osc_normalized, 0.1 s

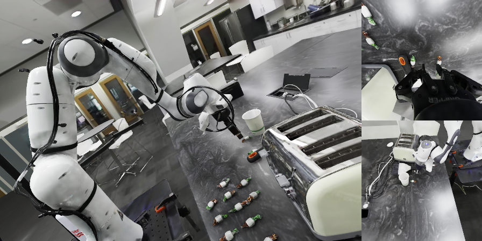R 604 142 79, 21 -8 -97, 37 93 0, 42. Camera 309 -533 512, 13 94 -31, 84 -27 -47

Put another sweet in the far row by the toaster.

[0.030, 0.044, -0.009, 0.001, -0.004, -0.010, 0.04]
